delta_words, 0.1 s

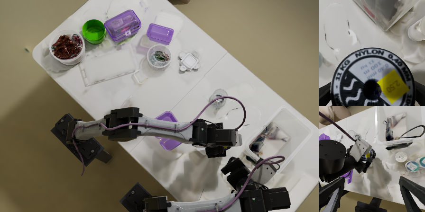R 259 1105 68, 8 83 56, 66 38 -65, 90. L 230 1296 187, 45 89 5, 6 2 -100, 72. Camera 1379, 0 97 25, 100 0 0

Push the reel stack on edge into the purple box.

R left 22 down 5 away 18 tipaway 9 cw 1 tipleft 7 L left 20 up 54 away 21 tipnear 1 cw 6 tipright 2 close 16
